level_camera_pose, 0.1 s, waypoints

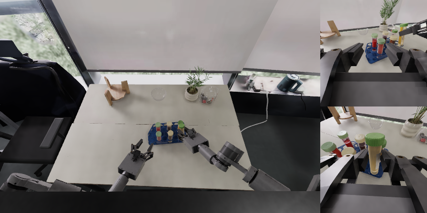R 116 818 437, -31 58 76, 93 1 37, 27. L -92 794 344, 36 36 86, 92 0 -38, 52. Base. Camera 945, -2 80 60, 100 2 0
R529704359469558576593501537027 L477698336536536586592500462052 B500500500

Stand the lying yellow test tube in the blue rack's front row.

R529705360470558575593501537013 L477698336536537586592500462052 B499500501
